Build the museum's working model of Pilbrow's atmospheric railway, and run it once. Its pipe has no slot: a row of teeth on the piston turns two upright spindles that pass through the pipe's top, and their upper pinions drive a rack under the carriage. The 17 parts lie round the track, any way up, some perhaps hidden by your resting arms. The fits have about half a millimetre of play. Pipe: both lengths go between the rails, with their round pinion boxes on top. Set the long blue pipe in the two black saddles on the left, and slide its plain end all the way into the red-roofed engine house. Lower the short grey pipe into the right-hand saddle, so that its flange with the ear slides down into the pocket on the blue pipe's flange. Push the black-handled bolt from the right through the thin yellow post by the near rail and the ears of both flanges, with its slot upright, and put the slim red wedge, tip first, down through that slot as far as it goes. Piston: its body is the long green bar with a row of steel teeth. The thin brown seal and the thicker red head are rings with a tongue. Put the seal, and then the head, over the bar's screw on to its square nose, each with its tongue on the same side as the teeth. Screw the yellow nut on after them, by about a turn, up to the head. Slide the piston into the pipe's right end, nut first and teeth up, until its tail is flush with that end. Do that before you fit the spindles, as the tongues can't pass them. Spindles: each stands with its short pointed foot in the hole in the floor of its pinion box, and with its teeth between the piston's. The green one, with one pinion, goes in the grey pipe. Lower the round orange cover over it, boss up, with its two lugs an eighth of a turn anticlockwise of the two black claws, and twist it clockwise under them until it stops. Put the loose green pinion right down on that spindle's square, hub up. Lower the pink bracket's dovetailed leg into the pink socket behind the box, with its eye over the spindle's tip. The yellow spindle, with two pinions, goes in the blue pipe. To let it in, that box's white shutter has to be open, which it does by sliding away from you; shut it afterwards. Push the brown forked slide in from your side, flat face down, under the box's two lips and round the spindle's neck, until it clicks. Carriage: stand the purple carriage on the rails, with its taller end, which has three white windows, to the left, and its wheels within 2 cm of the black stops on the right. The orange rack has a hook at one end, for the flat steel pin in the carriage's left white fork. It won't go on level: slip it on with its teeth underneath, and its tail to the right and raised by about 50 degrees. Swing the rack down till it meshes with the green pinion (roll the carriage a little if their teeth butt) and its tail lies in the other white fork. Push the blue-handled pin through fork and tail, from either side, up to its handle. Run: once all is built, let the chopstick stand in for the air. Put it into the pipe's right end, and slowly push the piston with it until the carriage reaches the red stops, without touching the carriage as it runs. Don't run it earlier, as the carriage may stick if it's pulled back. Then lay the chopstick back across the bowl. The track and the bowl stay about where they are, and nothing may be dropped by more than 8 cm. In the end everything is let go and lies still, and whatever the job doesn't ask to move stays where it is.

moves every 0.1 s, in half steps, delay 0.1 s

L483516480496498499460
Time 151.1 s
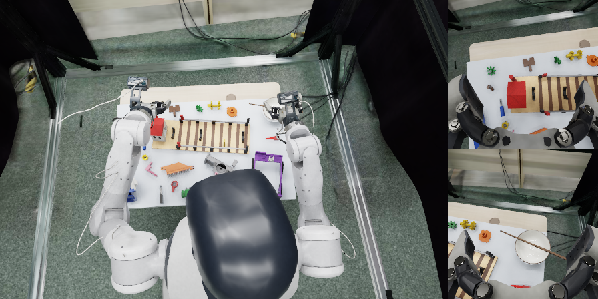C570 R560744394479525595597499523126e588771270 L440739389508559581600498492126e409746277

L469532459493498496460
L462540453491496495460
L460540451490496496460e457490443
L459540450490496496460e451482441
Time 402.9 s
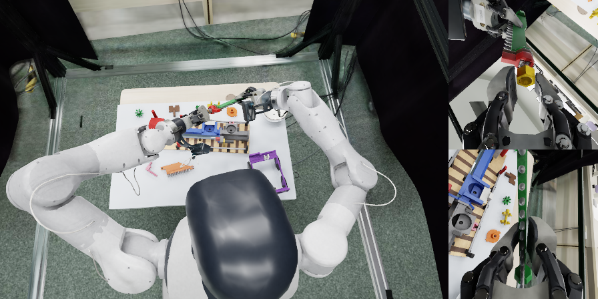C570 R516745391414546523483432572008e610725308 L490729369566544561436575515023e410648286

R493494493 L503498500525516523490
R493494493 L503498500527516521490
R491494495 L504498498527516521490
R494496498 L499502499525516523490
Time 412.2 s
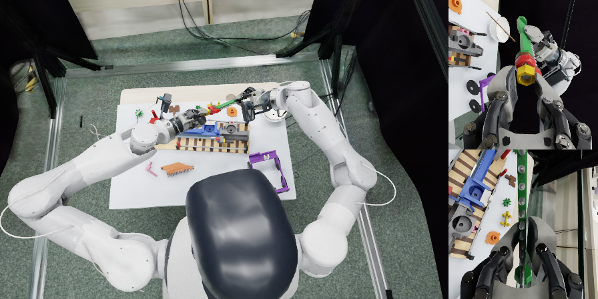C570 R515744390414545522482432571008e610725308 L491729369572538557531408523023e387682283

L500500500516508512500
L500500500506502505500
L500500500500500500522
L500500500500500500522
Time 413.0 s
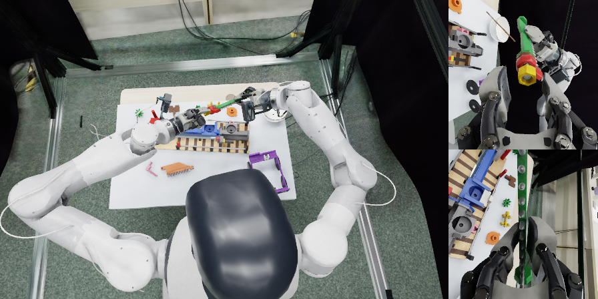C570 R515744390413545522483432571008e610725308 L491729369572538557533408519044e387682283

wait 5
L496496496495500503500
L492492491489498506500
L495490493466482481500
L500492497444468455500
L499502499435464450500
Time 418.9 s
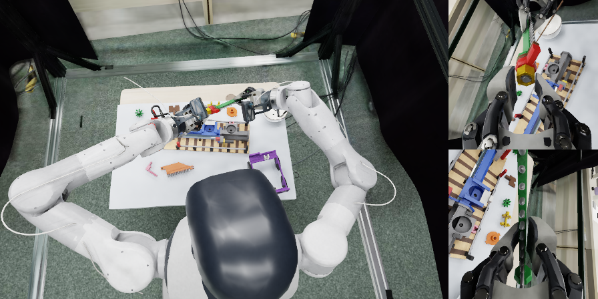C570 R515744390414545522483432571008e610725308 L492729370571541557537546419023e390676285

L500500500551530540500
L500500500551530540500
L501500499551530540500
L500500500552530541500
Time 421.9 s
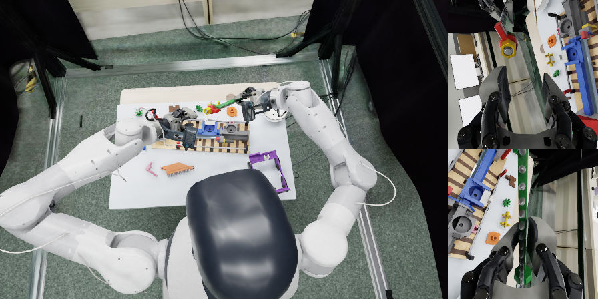C570 R515744390414545522483432571008e610725308 L479730363571551548481580443043e386673275

L467516495468486493500
L466516496468486493500e493514493
L463518497467484495500e493514493
L466518496467484495500
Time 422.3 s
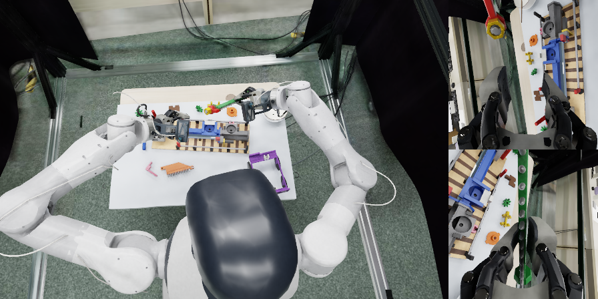C570 R515744390414545522483432571008e610725308 L473734362570559541491564423043e385674274

L467518495467484495500
L466520496467482498500
L466520496467482498500
L467518495470484498500
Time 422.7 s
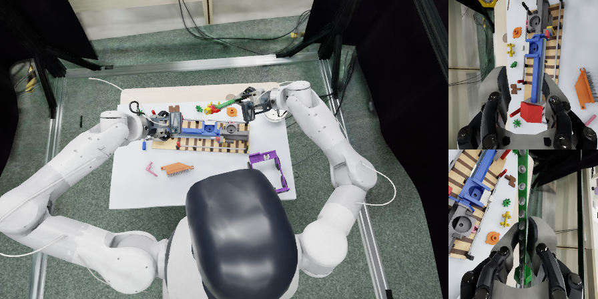C570 R515744390414545522483432571008e610725308 L466738360568565534504543410043e384675274

L466520496469482499500
L469518496470482500500
L473516497477486501500
L479512497482490500500
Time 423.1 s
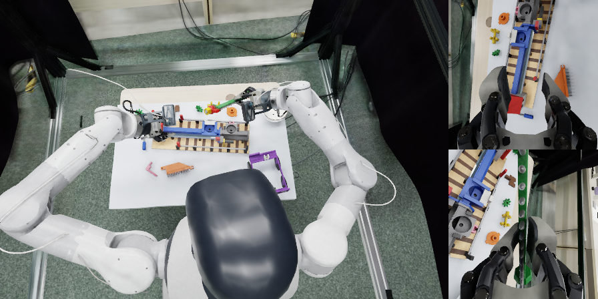C570 R515744390414545522483432571008e610725308 L460741359565571527516522404043e385674274

L489508498489494501500
L487506499493494502500
L489508498489492501500
L486508498486492501500
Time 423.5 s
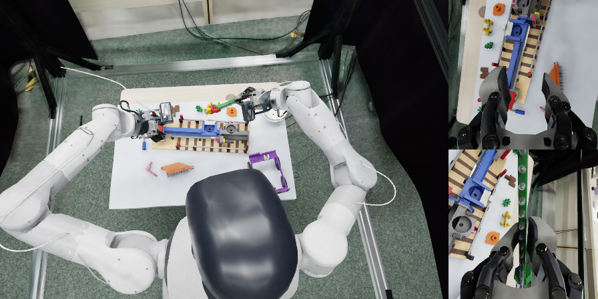C570 R515744390414545522483432571008e610725308 L458743358564573524522513403043e386673275

L484508497487494502500
L486508498489492501500
L491506498493496502500
L496504499
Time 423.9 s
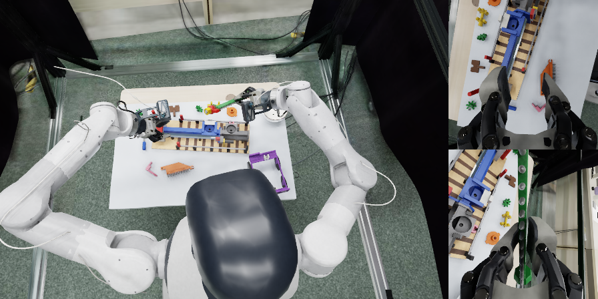C570 R515744390414545522483432571008e610725308 L455744358562575521527504404043e387672276

hold
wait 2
R507502498499502501492e504502496
R527508497496504504492e516508485
R559520499492510509492e531516468
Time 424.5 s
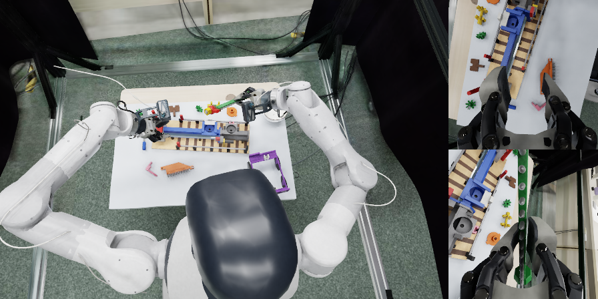C570 R516744390413544522484433572008e611725307 L455744358562576521527504404043e387671276

R589528496489516512492e545522449
R614536489487520512492e557522433
R635536481487522512492e565514418
R653536473488526511492e569502404
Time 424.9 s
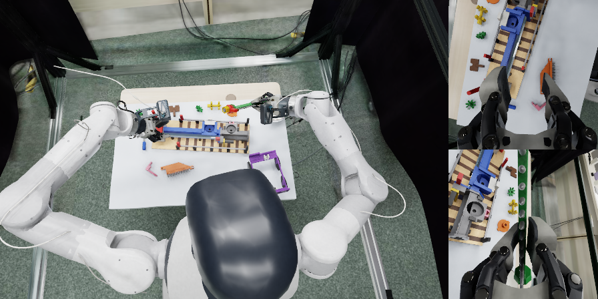C570 R535749388412539528497438578008e620728296 L455744358562576521527504404043e387671276

R662530462491528508492e570486394
R661520448492524503492e566466390
R654506438493522496492e557444393
R639490434494518489492e548422401
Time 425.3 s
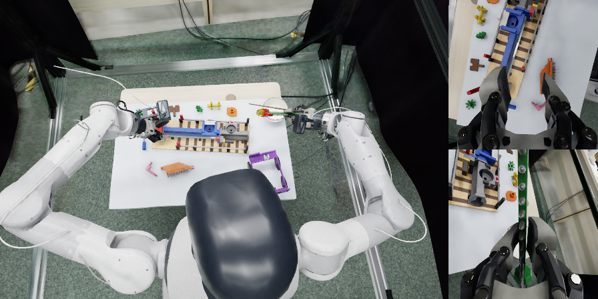C570 R568754379417537541515443581008e633724276 L455744358562576521527504404043e387671276

R612476431496510486492e536402417
R581466436496504483492e523388435
R550464440495498479492e507382456
R514462448494490476492e495374479
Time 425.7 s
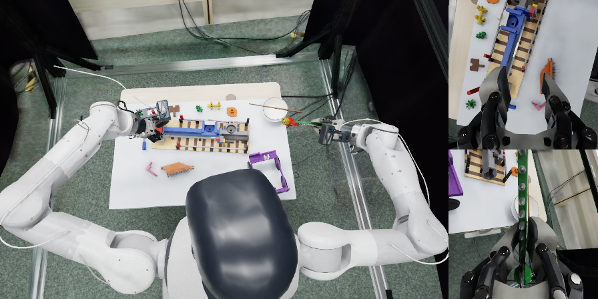C570 R589747366423546545515444582008e640705260 L455744358562576521527504404043e387671276

R483472453492484476492e483378501
R462480458490480481492e473390516
R450490463490478481492e468406527
R446498468491478484492e466422532
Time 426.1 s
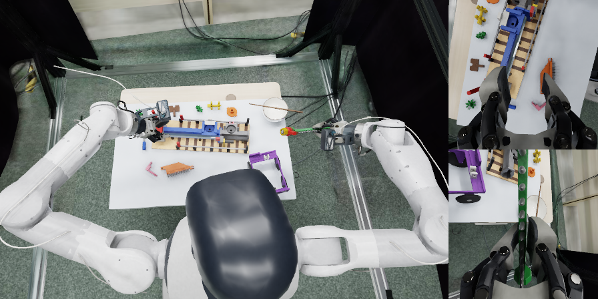C570 R585741357426559534497447585008e637681259 L455744358562576521527504404043e387671276

R447502472491480489492e468440533
R459506480491486492492e475458528
R475506486494492495492e484476518
R491504495e493492507
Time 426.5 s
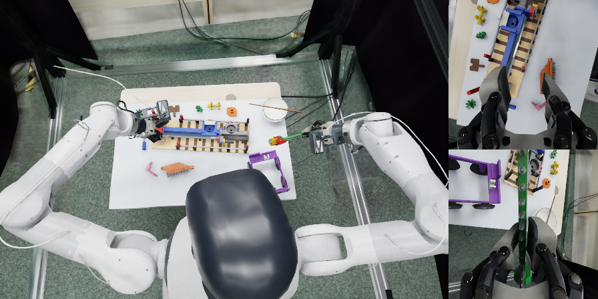C570 R575741352427565521484453587008e631670265 L455744358562576521527504404043e387671276

hold
hold
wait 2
R503528511493504493492 L524514503504498498500
R505558521484506488492 L549530506505498497500
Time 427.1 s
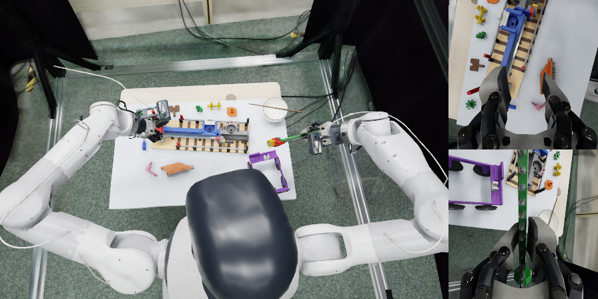C570 R575742352428567520483455587008e630669267 L455745358562576522528505404043e387672277

R505570521481506486492 L564536498505502497500
R504570522481508486492e462480570 L562538499505500497500
R504572522479510484492e452480575 L564538500505500497500
R508574521481508483492 L562538499504500498500
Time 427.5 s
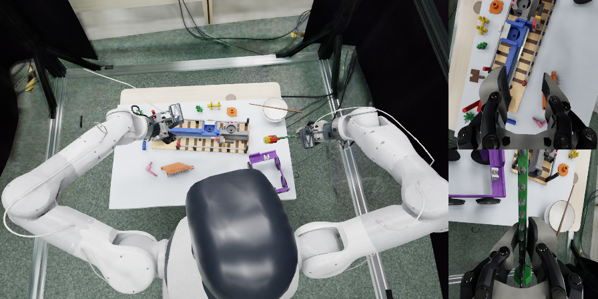C570 R575754357435575515485468593008e625668279 L467752360563573526529509405043e389673282

R507574519482508484492 L562536499505500497500
R505572521481510483492 L562536499505500497500e516524536
R505570521481508483492e448506571 L561536498505500497500e518528534
R505570521483508483492e442510571 L562536499505500497500
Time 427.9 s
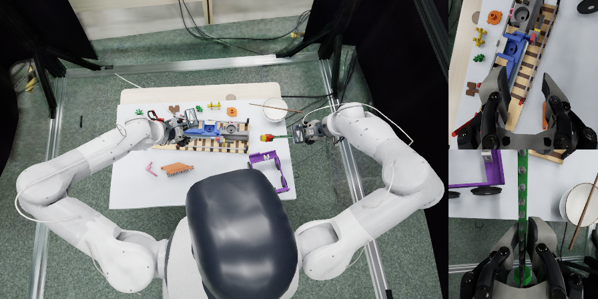C570 R576769361445583509488482598008e617668292 L479759361563571530530514406043e394676290

R508574521483510483492 L564538500505500497500
R510572519483510483492 L562536499505500497500
R505570521483510483492 L561536501507500498500
R504572522485510481492 L561536503507500498500
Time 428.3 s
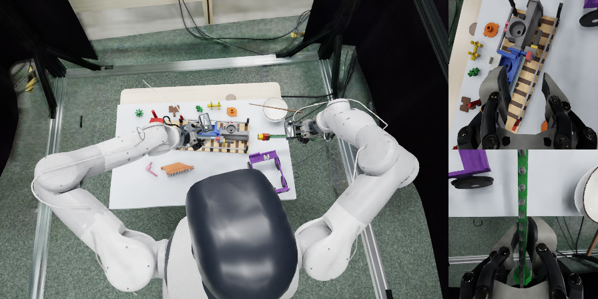C570 R577782366456590503495494600008e606672305 L491767362564569534531518407043e399680298

R504570520486510482492e435540555 L560536502505500497500e530538535
R500562516488510484492e436536548 L561536503505500497500e532544534
R499554513488508484492 L561538503505498497500
R498546511491506486492 L557534502505498497500
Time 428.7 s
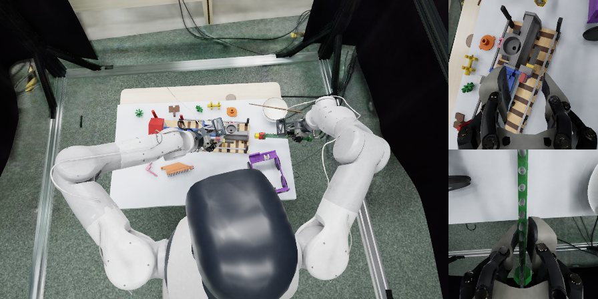C570 R577795371466594497503504600008e595680315 L503774363565566538532522408043e406687305

R499530507494502492492 L535520499
R496514502 L528516501503500500500
R492508503 L527514505
R489506501 L528516501503500500500
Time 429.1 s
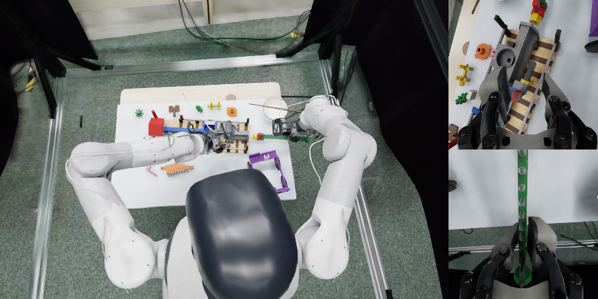C570 R576800372470595494505508600008e591685319 L511779363565565540532524409043e412691309

R492504501e482498505 L521512503
R494504500e480496504 L517510502503498497500
R499504499 L516508503e506518502
R500504500 L514508502
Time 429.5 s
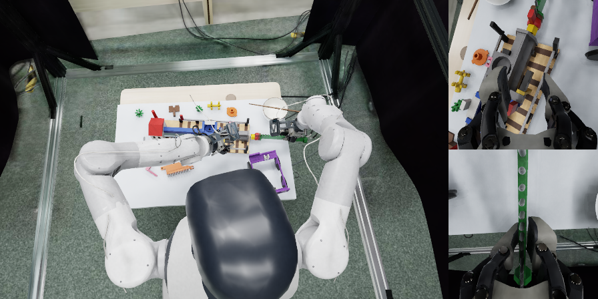C570 R574801372470595494505508600008e588685319 L515781364565563542533526409043e416694311

R497504500 L514506502
R497504500 L513506503503500500500
R496502502 L510506501
L506502500
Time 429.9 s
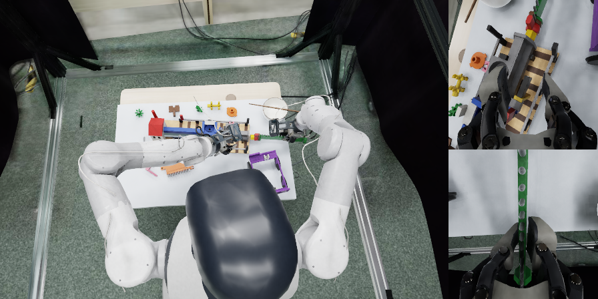C570 R573802372470595494505508600008e587685320 L517783364565563542533526409043e417696312

hold
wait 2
R499500501503500500492
R497498500504500501492
R491498498
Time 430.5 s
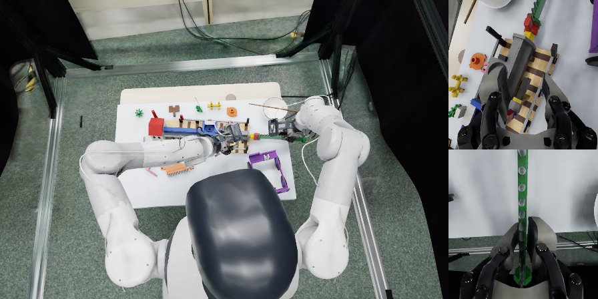C570 R572802372470595495505506600008e587685320 L518783364565563542533527410043e418696312

R487498499
R487500499
R486500498
R486500498
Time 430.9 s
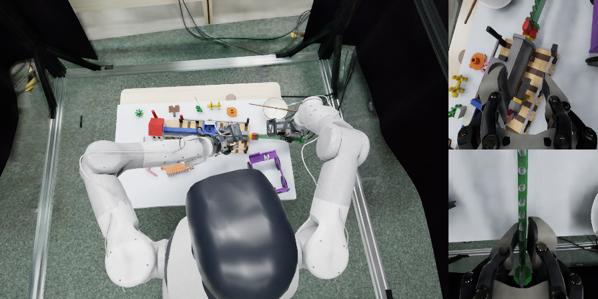C570 R570802373470595496505506600008e586684320 L518783364565563542533527410043e418696312

R487500499
R487500499
R484500500e480496504
R486500498e480496504
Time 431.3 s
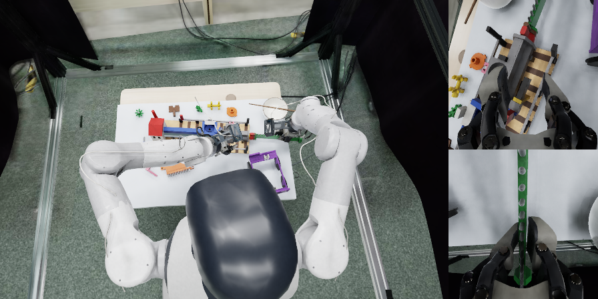C570 R567802373469595496505506600008e585684320 L518783364565563542533527410043e418696312

R490502496
R489502498
R489502498
R487500499
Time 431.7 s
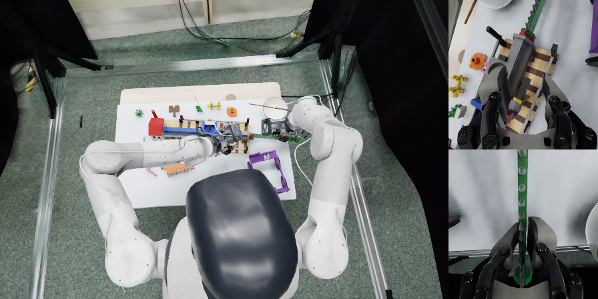C570 R565802373470595496505506600008e582684321 L518783364565563542533527410043e418696312

R486500498
R484500500
R487500499
R486500498
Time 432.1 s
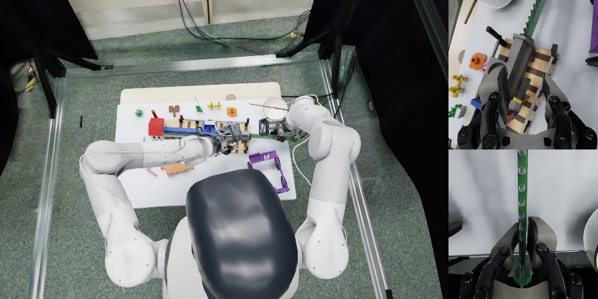C570 R562802373470595496505506600008e580684321 L518783364565563542533527410043e418696312

R487500499
R484500500
R484500500
R487500499
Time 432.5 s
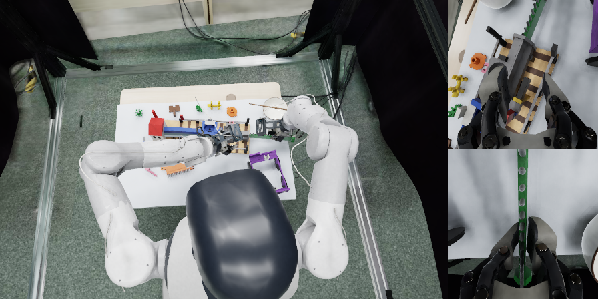C570 R559802373470595496505506600008e579684321 L518783364565563542533527410043e418696312

R487500499
R484500500
R484502500
R487502499
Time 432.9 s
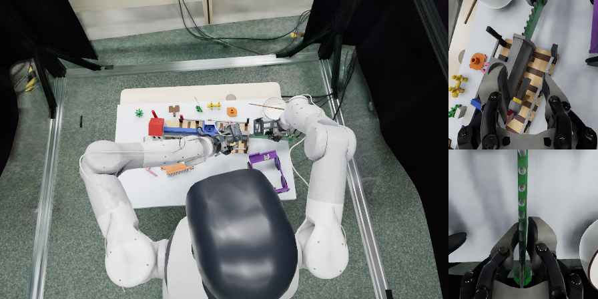C570 R557802373470595496505506600008e577684321 L518783364565563542533527410043e418696312

R487500499
R489500501
R486500501
R486500501
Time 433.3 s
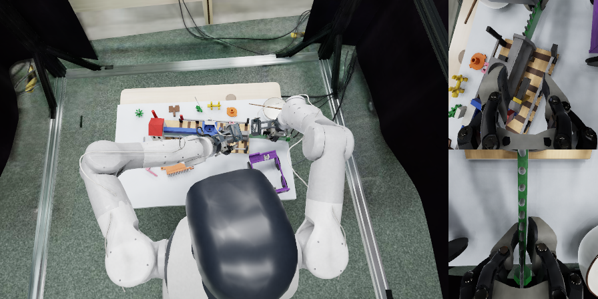C570 R554802373470595496505506600008e576684321 L518783364565563542533527410043e418696312

R486500501
R489500501
R486500501
R489500501
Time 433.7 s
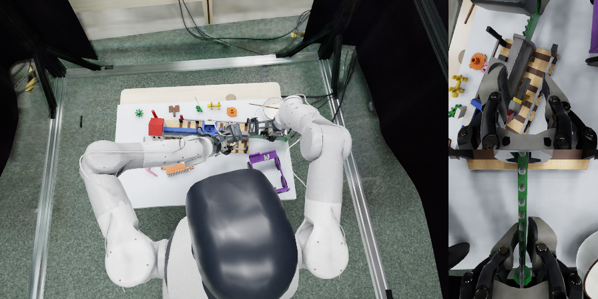C570 R552802374470595496505506600008e574684322 L518783364565563542533527410043e418696312

R486500501
R486500501
R486500501
R489500501
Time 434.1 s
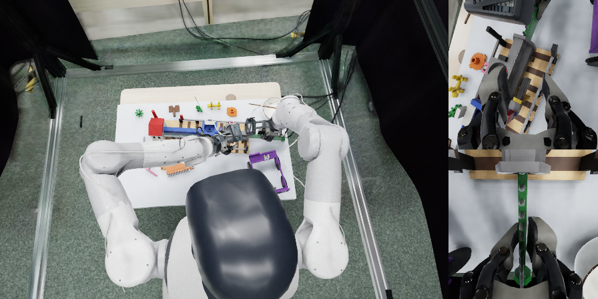C570 R549802374470595496505506600008e573684322 L518783364565563542533527410043e418696312

R486500501
R489500501
R489500501
R486500501
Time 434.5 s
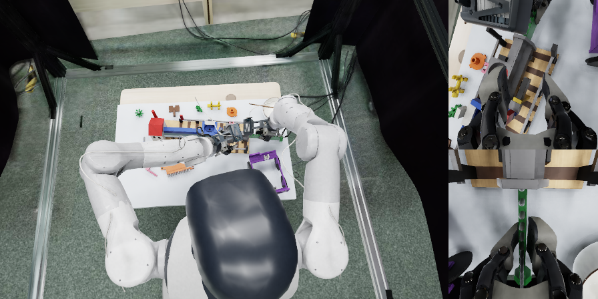C570 R546802374470595496505506600008e571684322 L518783364565563542533527410043e418696312

R486500501
R494500500
hold
hold
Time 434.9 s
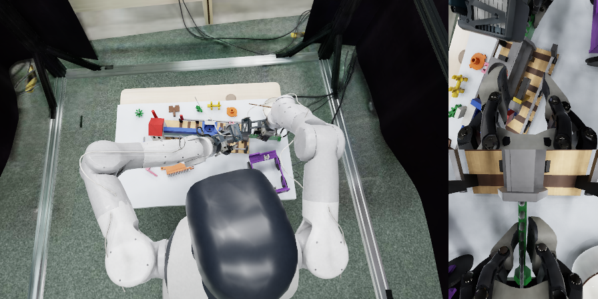C570 R545802374470595496505506600008e570684322 L518783364565563542533527410043e418696312

hold
R500500500500500500524
R500500500500500500524
R500500500500500500518
hold
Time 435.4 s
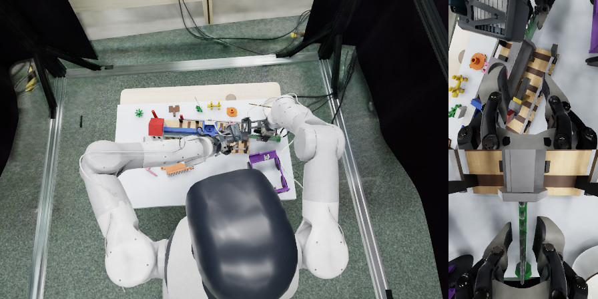C570 R544802374469595496505506600029e570684322 L518783364565563542533527410043e418696312

hold
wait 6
R500476500
R500452500
R530440500503502500500
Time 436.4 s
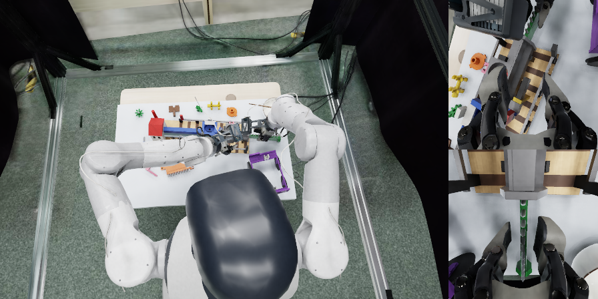C570 R545799374469595496505506600031e571682321 L518783364565563542533527410043e418696312

R558442495506502500500
R565464496506502500500
R545484497
R532496494503502500500
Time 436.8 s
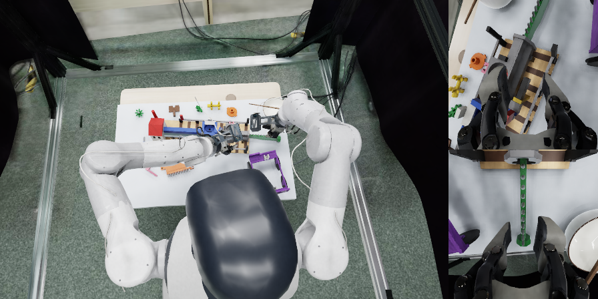C570 R554790374470595499505502600031e576674318 L518783364565563542533527410043e418696312

R528496496
R522498496
R515498498
R511504497
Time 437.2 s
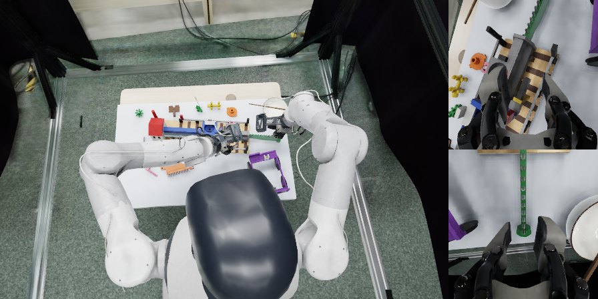C570 R559789374470595501506501600031e579673317 L518783364565563542533527410043e418696312

R511508497
R514512496
R514512499501502499500
R511508499
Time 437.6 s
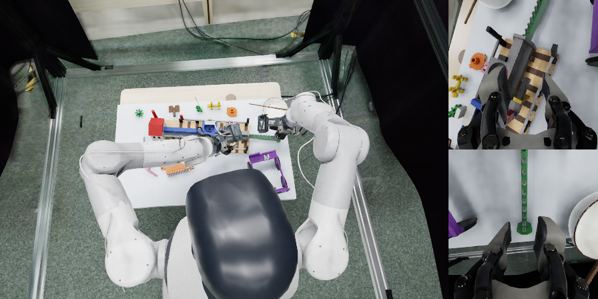C570 R560790373470595501506501600031e580673317 L518783364565563542533527410043e418696312

R505506497
R503504497
R503502497
hold
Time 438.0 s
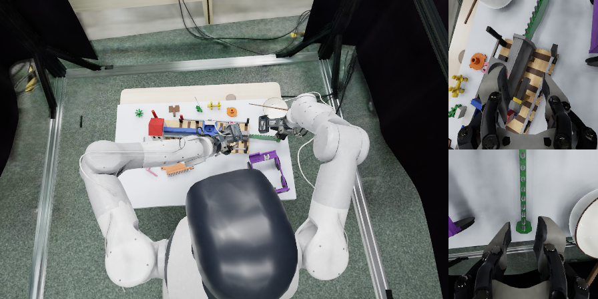C570 R561791373470595502507500600031e581674317 L518783364565563542533527410043e418696312

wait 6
R499506501500498506500
R497512503501496511500
R492526503499498507500
R485536502
R482538500
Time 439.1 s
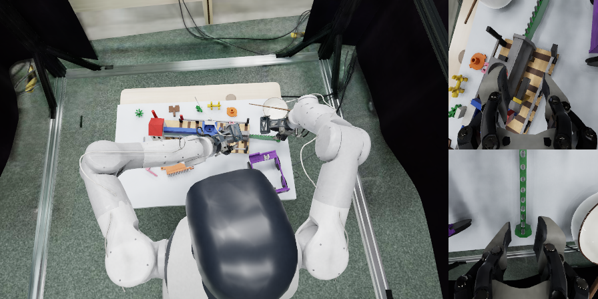C570 R561795373466594501506501600031e583677318 L518783364565563542533527410043e418696312

R484534500
R489524501
R490520502
R490518502
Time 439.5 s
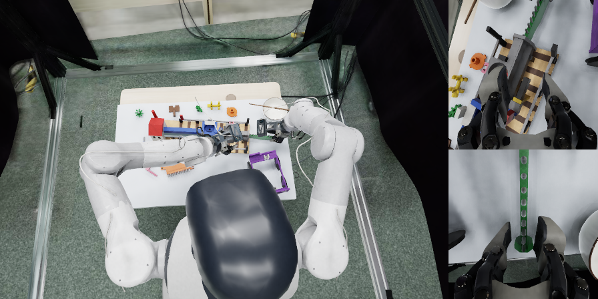C570 R559801373466594501505501600031e581682320 L518783364565563542533527410043e418696312

R490516502
R490514502
R490514502
R492510501
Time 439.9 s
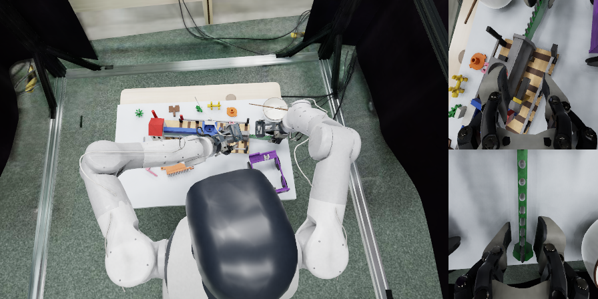C570 R558804374466594501505501600031e581684321 L518783364565563542533527410043e418696312

R494508500
R493508502
R493506502
R496502502
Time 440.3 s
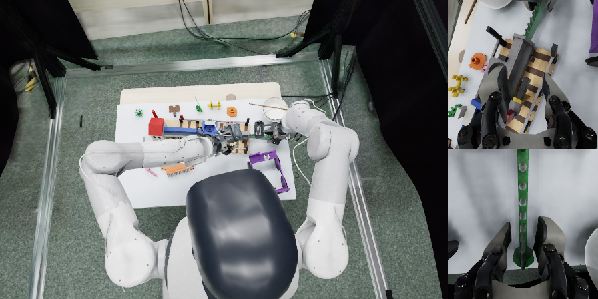C570 R557806373466594501505501600031e580685321 L518783364565563542533527410043e418696312

hold
hold
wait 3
R497500500500500500469
R497500500500500500469
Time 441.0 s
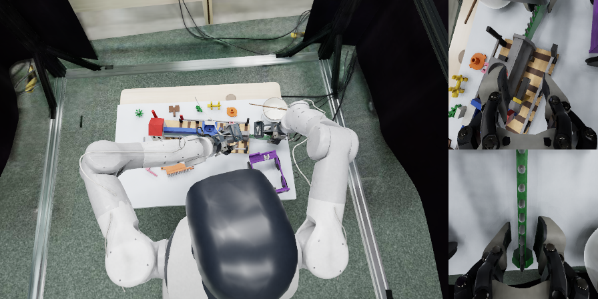C570 R557806374466594501505501600031e580686321 L518783364565563542533527410043e418696312

R500500500500500500482
R500500500500500500492
R500500500500500500492
R500500500500500500492
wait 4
R499494499498500493492
R499488499499500486492
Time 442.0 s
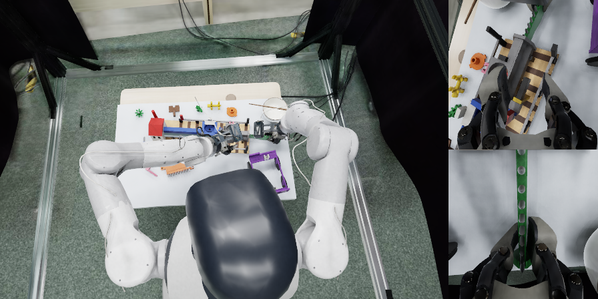C570 R556805374467594501506501600008e580685321 L518783364565563542533527410043e418696312

R500500500500500500492
R500500500500500500492
hold
R499496501
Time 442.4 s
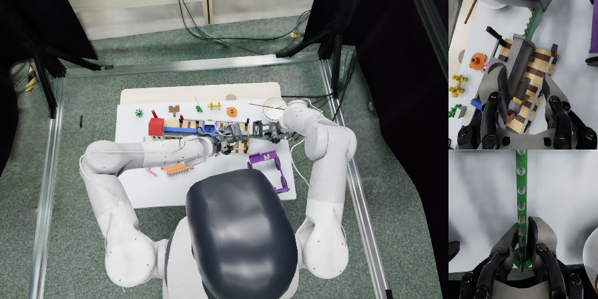C570 R556805374470595500506501600008e578684321 L518783364565563542533527410043e418696312

hold
hold
R499494499500500494492
R500488497498500487492
R500500500500500500492
